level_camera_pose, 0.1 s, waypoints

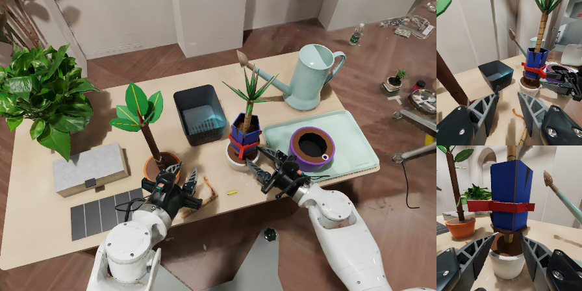R 112 717 367, -74 9 67, 67 0 74, 45. L -80 627 283, 34 40 85, 93 0 -37, 33. Camera 817, 0 87 49, 100 0 0
R528679342426509567567500574045 L480657321534540585593500463033

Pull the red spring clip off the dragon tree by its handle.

R528679342427508568568500573045 L487657321536540584592500461032
